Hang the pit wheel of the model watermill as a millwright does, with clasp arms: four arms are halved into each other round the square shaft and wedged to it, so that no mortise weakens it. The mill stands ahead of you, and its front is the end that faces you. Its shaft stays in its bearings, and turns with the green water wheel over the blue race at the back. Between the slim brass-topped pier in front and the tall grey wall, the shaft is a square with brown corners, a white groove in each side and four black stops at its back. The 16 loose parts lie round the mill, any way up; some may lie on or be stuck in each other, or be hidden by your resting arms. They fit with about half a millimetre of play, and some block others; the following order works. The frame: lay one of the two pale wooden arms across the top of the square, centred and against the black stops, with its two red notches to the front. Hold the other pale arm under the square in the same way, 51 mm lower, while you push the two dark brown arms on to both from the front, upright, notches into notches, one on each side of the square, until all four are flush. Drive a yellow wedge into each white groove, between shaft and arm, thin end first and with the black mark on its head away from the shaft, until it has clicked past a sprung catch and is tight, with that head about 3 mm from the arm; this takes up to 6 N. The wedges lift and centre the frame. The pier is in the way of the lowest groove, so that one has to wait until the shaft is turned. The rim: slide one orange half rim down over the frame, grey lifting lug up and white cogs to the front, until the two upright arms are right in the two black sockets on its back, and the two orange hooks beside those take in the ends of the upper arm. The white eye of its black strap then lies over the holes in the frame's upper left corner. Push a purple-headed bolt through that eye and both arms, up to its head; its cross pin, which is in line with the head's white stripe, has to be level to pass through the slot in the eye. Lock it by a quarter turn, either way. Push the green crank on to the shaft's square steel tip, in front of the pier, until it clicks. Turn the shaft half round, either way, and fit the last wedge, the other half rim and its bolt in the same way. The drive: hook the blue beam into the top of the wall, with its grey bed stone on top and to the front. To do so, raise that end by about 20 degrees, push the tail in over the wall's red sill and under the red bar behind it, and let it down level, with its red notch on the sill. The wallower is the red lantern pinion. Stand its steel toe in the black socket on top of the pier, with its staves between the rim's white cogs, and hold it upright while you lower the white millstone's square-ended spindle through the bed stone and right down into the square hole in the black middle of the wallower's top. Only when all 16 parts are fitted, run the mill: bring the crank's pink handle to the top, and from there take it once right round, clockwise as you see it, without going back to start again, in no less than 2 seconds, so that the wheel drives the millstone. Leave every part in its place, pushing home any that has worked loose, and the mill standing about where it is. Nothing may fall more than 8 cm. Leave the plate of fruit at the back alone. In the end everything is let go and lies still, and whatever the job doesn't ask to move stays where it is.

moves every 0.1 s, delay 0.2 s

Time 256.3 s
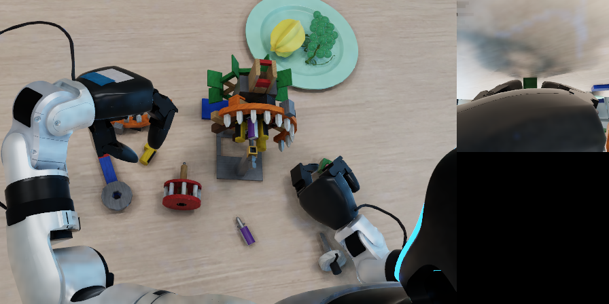C563 R580679326527560575406499535025e605633271 L499636311540578452577500564021e482619265

R502501501
R502501501499501500473
R502501501500501500473
R501500501500501500484
